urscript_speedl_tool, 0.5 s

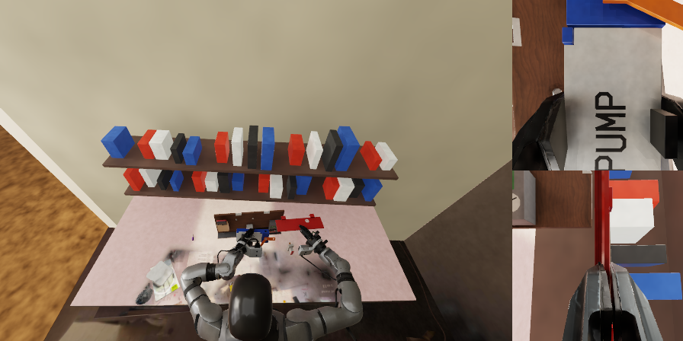R 232 820 434, -58 0 81, 1 -100 1, 3. L 8 900 429, 46 43 78, -5 89 -45, 58. Camera 1021, 2 72 70, 100 -3 0

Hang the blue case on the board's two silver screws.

speedl(in_tool([0.000, 0.000, 0.000, 0.00, 0.00, 0.00]), a=5) # right
rq_move(255) # right
speedl(in_tool([-0.030, -0.038, 0.004, 0.53, -0.05, 0.19]), a=5) # left
rq_move(111) # left
